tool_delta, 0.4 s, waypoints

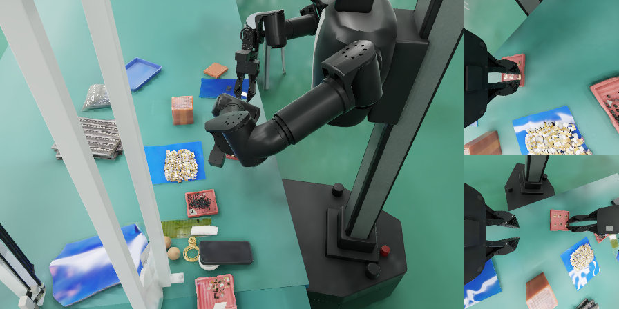R 43 995 1237, -12 93 -35, -95 0 32, 24. L 2 1064 1007, 12 94 32, -95 1 32, 12. Camera 1083, 0 73 69, 100 0 0

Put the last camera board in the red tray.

R500500499500500499501 L496501499500500501488
